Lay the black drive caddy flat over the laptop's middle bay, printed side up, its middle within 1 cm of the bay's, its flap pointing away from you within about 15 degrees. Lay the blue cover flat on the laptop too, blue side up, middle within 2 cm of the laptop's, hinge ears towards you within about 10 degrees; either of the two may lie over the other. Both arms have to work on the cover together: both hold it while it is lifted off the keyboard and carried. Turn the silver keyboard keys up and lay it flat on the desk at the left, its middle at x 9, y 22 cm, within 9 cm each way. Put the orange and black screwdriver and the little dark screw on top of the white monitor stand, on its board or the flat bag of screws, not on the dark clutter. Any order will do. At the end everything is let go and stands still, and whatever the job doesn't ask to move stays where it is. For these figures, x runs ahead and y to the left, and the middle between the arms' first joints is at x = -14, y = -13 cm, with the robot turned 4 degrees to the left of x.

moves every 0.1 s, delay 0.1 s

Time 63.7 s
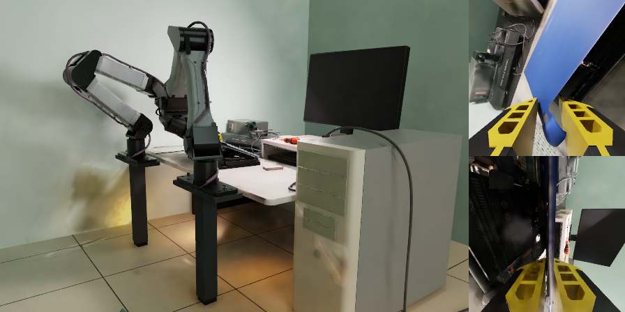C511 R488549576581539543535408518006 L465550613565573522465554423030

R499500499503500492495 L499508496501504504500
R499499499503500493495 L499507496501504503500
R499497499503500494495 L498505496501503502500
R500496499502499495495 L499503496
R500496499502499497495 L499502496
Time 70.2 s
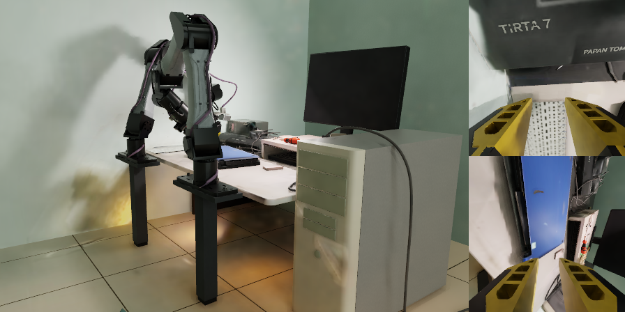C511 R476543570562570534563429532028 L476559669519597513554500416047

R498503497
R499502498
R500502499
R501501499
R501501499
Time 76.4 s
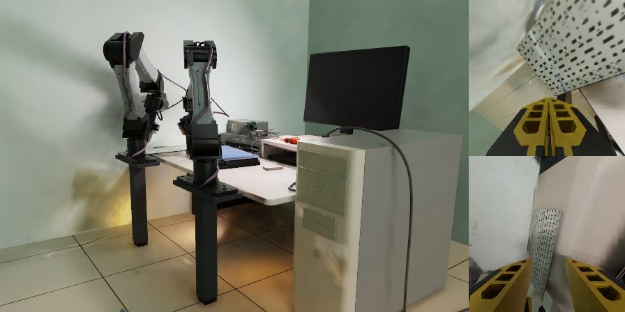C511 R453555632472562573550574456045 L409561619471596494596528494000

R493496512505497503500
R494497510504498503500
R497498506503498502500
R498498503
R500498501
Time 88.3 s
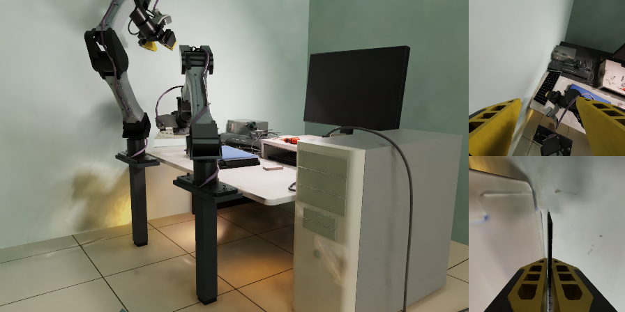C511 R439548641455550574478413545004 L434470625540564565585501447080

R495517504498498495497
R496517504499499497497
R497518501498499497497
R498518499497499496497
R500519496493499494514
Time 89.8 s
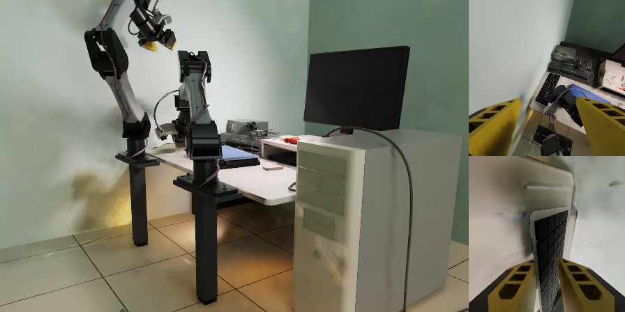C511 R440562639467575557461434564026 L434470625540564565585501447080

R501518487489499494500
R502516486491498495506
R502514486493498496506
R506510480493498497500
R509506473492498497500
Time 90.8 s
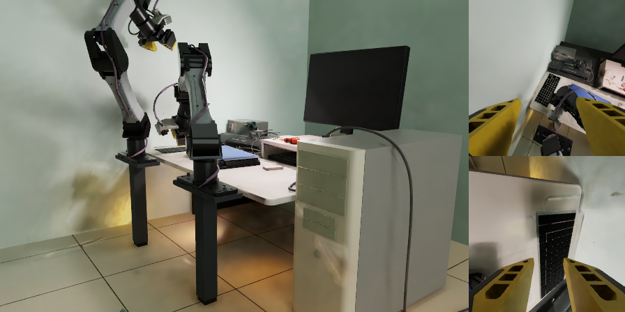C511 R443555630470582550457442569046 L434470625540564565585501447080

R508461486497499499509
R506477489496499499505
R504488490496499499500
R503494489496499499500
R503494490496499500500
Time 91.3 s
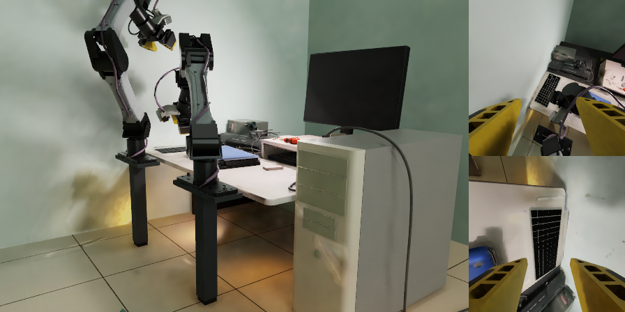C511 R445544628471581551457441569060 L434470625540564565585501447080

R503493491497499500500
R503493491497499500500
R502493492
R500494494
R499498497
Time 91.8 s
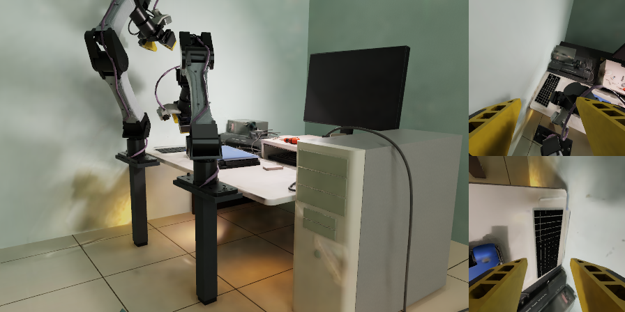C511 R446543627471582549456443570060 L434470625540564565585501447080

hold
hold
hold
hold
hold
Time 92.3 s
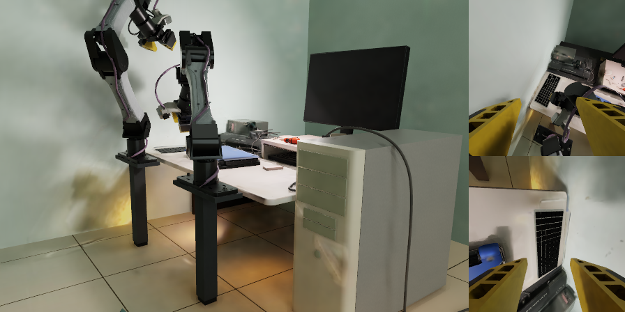C511 R445542626470583548456443570060 L434470625540564565585501447080

hold
R500502501
hold
hold
hold
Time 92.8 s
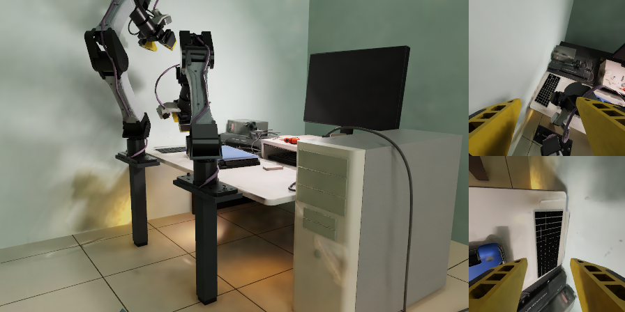C511 R445542626470582548456443570060 L434470625540564565585501447080

hold
hold
hold
hold
hold
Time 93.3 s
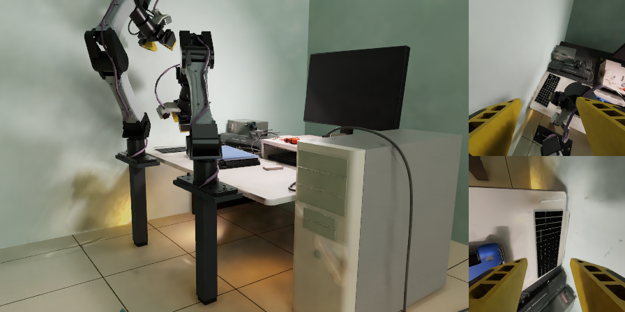C511 R445542626470582548456443570060 L434470625540564565585501447080

hold
hold
hold
hold
hold
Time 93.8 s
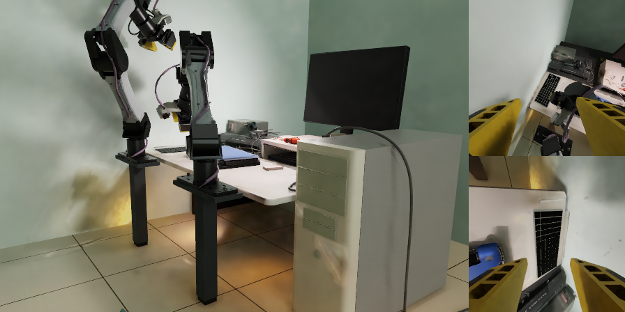C511 R445542626470582548456443570060 L434470625540564565585501447080

done
